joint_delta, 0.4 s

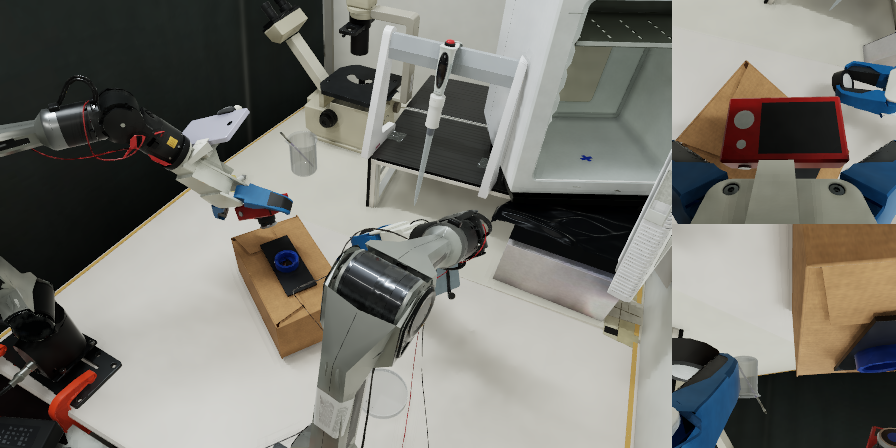R joints -9 100 -67 53 59 -134, 421 -137 123, 35 63 -70, -84 54 7, 40. L joints -38 82 -73 1 51 93, 316 30 205, 49 -42 -76, -1 -88 48, 98. Camera -208 -416 820, 63 35 -69, 48 -88 -1

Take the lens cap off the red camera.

R502500500500500500489 L386526494670476488479
